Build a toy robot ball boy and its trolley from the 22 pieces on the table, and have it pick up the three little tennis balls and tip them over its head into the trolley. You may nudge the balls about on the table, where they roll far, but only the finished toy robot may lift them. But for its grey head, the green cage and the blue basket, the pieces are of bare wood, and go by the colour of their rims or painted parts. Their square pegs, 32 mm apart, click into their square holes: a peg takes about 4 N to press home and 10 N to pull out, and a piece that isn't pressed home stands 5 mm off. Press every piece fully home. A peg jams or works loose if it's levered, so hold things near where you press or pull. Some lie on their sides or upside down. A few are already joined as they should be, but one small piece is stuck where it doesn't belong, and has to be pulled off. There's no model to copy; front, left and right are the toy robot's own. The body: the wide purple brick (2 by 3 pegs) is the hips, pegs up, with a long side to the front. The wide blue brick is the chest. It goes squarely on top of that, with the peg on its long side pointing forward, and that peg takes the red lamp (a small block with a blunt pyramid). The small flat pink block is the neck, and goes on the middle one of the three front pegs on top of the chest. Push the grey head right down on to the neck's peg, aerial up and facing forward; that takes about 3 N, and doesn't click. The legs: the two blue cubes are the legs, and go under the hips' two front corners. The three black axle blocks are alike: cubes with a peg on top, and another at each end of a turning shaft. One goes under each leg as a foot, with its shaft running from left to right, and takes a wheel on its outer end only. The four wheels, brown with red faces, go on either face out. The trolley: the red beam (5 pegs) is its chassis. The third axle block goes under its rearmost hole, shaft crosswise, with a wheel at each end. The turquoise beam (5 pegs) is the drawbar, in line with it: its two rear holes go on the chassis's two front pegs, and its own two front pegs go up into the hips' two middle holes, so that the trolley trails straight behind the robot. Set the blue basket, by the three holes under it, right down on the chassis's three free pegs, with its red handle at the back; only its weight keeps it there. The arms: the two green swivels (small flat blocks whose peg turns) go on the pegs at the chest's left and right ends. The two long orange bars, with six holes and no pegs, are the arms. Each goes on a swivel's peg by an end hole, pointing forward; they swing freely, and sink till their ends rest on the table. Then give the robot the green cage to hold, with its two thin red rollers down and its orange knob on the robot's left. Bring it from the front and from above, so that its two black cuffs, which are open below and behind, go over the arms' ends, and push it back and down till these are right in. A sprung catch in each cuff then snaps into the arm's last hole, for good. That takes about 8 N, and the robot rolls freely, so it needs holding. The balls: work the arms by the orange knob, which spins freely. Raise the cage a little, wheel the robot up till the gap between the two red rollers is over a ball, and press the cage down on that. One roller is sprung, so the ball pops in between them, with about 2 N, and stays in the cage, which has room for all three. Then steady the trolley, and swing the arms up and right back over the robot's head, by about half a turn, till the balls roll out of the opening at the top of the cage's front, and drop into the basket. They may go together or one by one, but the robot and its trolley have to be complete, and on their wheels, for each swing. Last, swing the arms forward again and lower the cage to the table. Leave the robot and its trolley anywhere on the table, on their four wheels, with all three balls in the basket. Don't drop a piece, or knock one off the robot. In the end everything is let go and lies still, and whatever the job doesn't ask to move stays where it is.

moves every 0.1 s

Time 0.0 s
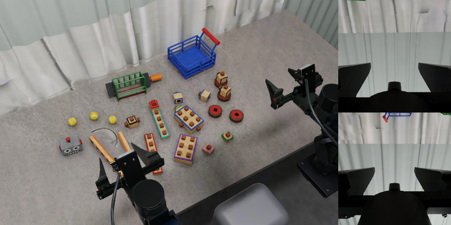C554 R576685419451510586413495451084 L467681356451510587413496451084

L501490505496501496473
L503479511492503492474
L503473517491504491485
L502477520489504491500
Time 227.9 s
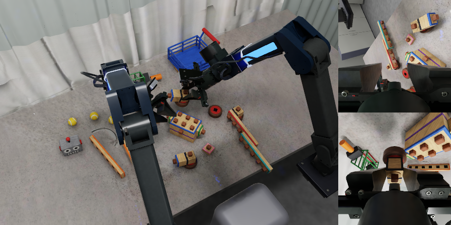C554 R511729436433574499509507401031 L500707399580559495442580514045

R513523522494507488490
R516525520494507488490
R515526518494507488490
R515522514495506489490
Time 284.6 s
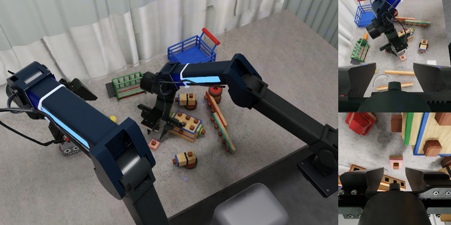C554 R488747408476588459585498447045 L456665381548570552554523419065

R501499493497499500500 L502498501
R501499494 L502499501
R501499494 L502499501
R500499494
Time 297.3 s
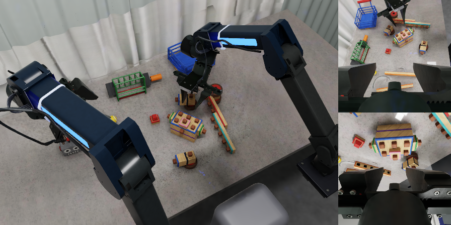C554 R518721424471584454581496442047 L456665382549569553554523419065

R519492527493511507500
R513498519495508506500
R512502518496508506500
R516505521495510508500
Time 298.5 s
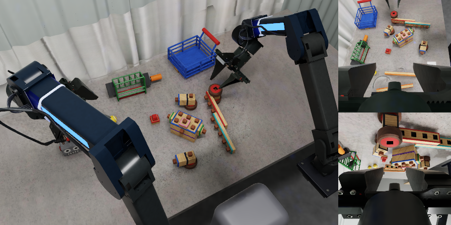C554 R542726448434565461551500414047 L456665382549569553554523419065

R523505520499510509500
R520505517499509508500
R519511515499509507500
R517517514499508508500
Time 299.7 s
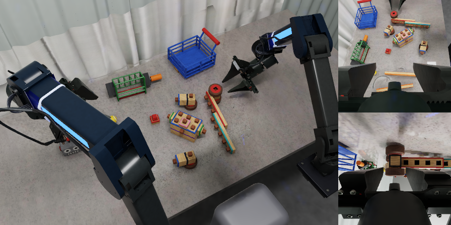C554 R553742457420554473534504406047 L456665382549569553554523419065

R494506499
R495506499499501502500
R495506499
R495506498
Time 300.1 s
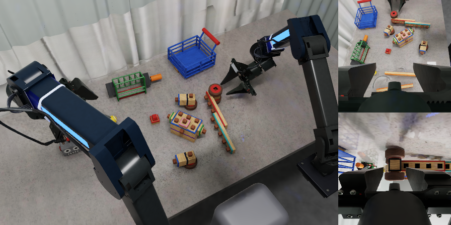C554 R551745456420554473534504406047 L456665382549569553554523419065

R496503499
R497501500
R498499500
R498499500
R498499500
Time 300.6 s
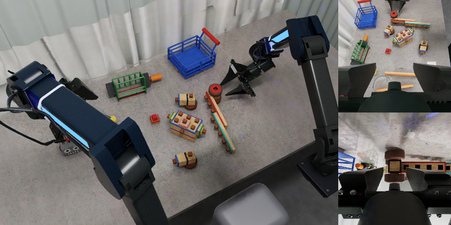C554 R551746456420554473534504406047 L456665382549569553554523419065

R498498500
R498499500
hold
hold
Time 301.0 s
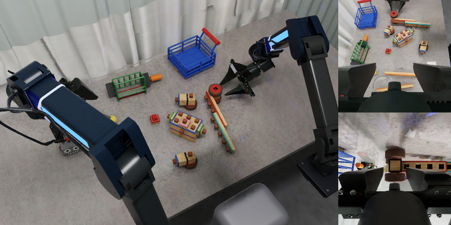C554 R550745456419553473534504406047 L456665382549569553554523419065

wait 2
R495503498
R490506496500501500500
R488508495
R488507497
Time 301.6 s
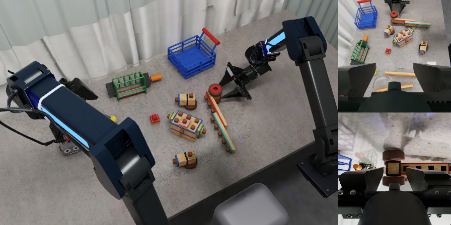C554 R547748454419553474533503406047 L456665382549569553554523419065

R493503500
R494503500
R494504499
R493505499
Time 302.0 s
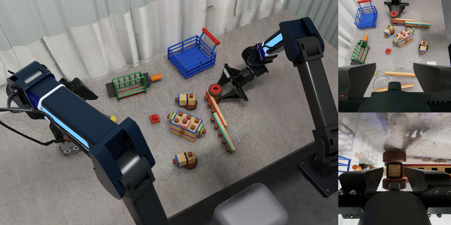C554 R544749454419553474533504406047 L456665382549569553554523419065

R494504499
R495504499
R494504499
R495503499
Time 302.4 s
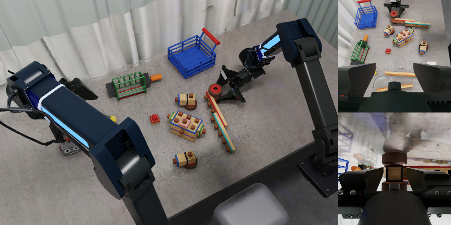C554 R542751453419553474533504406047 L456665382549569553554523419065

R498501500
hold
R500500500500500500460
R500500500500500500460
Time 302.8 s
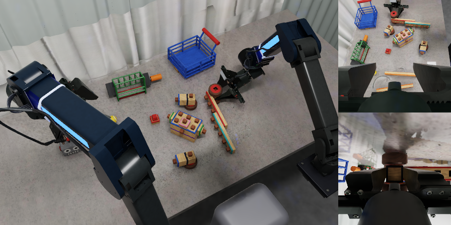C554 R542751453419553474533504406032 L456665382549569553554523419065

R500501500500500500468
R500500500500500500470
R500500500500500500470
R500501500500500500470
R500500501
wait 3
R500489501500500498490 L502512504492499503500
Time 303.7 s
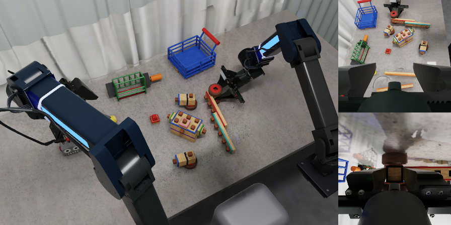C554 R542751453419553474533503406031 L456665382549570552554522419065

R499477502 L504525509485498505500
R494470504499501495490 L504531512481497508482
R489469507497502492490 L501532512481495510482
R485474509496504487490 L501530513482494512490
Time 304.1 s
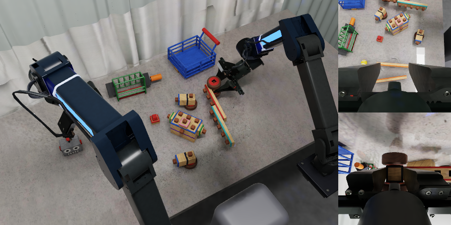C554 R540742456424560475532501405031 L459676387541584536554510416049

R483477510495506485490 L501528514484493513500
R481477512496508483490 L500527515486491514500
R481476511497510482490 L499526515487490515500
R482473511498512482490 L500523517489489517500
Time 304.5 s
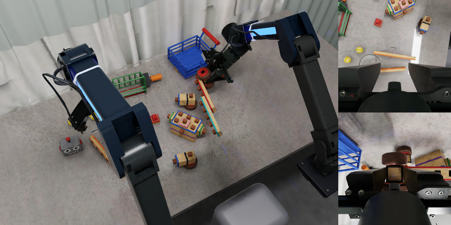C554 R532733460437575480523493403031 L461686393524594523559504420048

R482471511499513483490 L501521519491489518500
R482472510500514485490 L501519521493488518500
R483473509502515486490 L501519521495487519500
R484477508503516487490 L503519522498487519500
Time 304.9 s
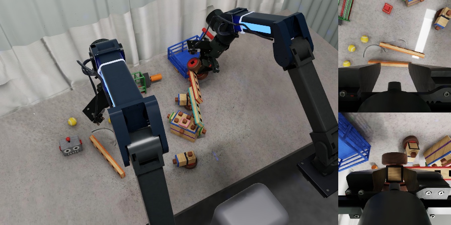C554 R525724463452587490505491400031 L464694401500599516567512427048

R483479508505517488490 L504519523501487519500
R483479509506518490490 L506521523503486519500
R482479509507518491490 L507521523505486519500
R482478509508519493490 L510519523508487518500
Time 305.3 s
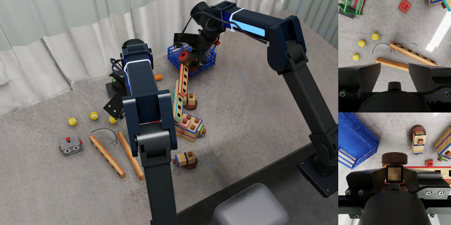C554 R518717465464593507484501401031 L468701410476595517572530437048

R483479508508519494490 L511517522509487517500
R484478507509519496490 L512514521511487516500
R484476507510520497490 L514513518512488516500
R489482506508514499490 L516511516514488515500
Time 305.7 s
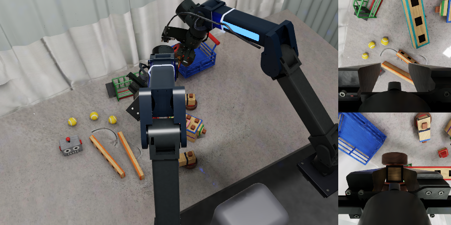C554 R511710465474594523464512408031 L475707417456586525572551452048

R494488505505508500490 L518509515516489514500
R500494506503504500490 L518506513516489512500
R499494506502502501490 L516504511515491510500
R498495504 L510502507512493508500
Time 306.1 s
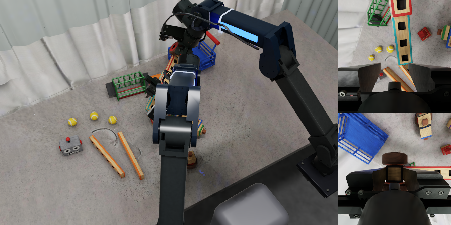C554 R510709466476594525460514409031 L484709421442574534568567470048

R498496504 L507503505510494507500
R498495504 L506503504510495506500
R498495504 L507504503509496505500
R498496504 L505502503507496504500
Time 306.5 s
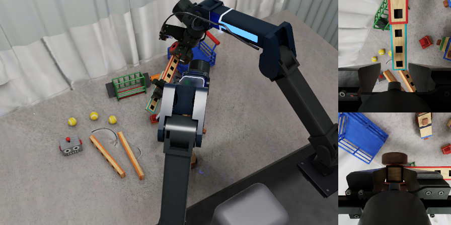C554 R510709466476594526460514410031 L487710422437567539566573481048

R498497503 L500503503505497503500
R499497502 L497505503504497503500
R499497501 L496506504504498503500
R500498501 L496507503503498503500
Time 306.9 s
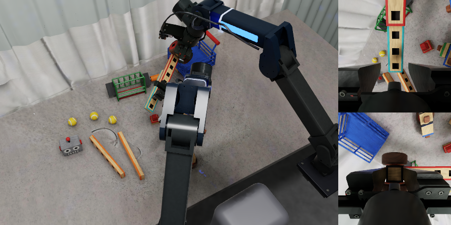C554 R510708467475593527459515410031 L487712424434564541565575487048

L496504503502498503500
L497502501501499502500
L497500500
L497499500
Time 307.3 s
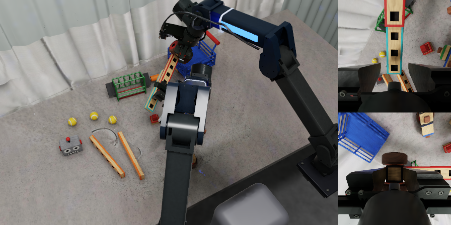C554 R510709467475593527459515410031 L487713424434563541564576488048

L497499499
L497499499
L497499499
L498499500
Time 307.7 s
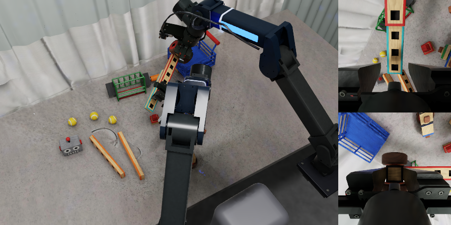C554 R510708467475593527459515410031 L486713424433562541564576488048

hold
hold
hold
L497505503499500498500
L494509505498501497500
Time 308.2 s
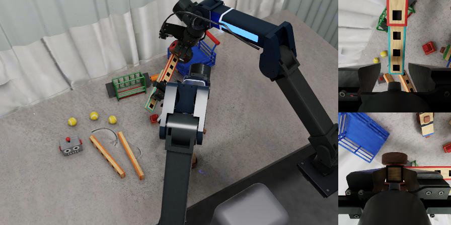C554 R510708467475593527459515410031 L485713425433562540564576488048

L496510504498501496500
L498510504499501497500
L498508504
L497509504
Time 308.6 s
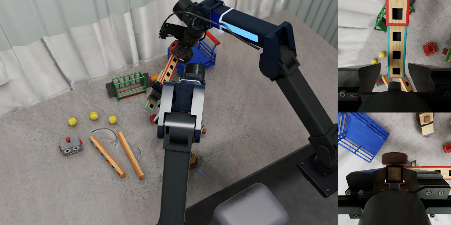C554 R510708467475593527459515410031 L483716426434564540565575488048

L497509504
L500508503
L499506503
L499507504
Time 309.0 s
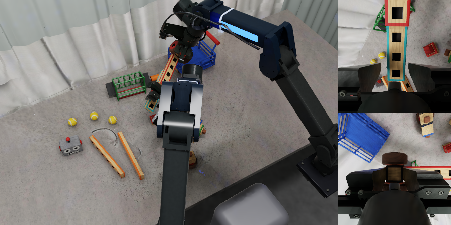C554 R510708467475593527459515410031 L481717427434564540565575487048

L499507503
L501505502
L502503501
L502503501500501499460
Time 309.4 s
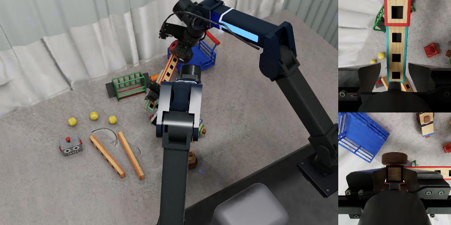C554 R510708467475593527459515410031 L481718427434564540565575487041

L502503501500501499460
L502503501500501499466
L502503500499501499469
L502503500499501499469
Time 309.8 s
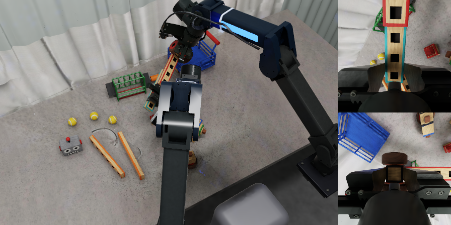C554 R510708467475593527459515410031 L481718428435564541565575487031

L501503500499501499469
L501502500
hold
hold
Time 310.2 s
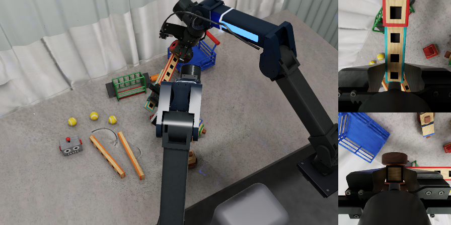C554 R510708467475593527459515410031 L481719428435564541566574487031

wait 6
R499500499500500500515
R499500499500500500515
R499500500500500500513
L499496502503498501490
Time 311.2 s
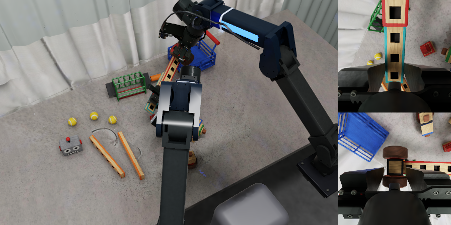C554 R510708467474593527459514410045 L482720427436566540566573484031

R502501501 L498495502503498501490
R502503500 L498495502503498501490
R502503501 L498496502502498501490
R504489497501501500500 L499496502
